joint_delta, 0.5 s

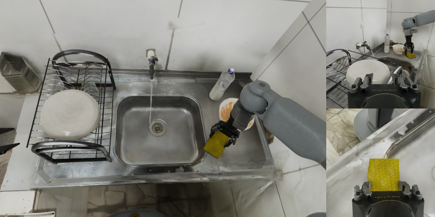R joints 51 30 -103 92 19 33 -77, 398 -349 66, -21 15 -97, 59 80 0, 65. L joints -11 28 44 -110 -76 13 68, 345 317 321, 45 -81 -37, -87 -48 1, 46. Camera 147 -1 864, 46 -14 -88, -6 -99 12

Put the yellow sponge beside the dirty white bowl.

R485440457440441578540459 L500500500500500500500501
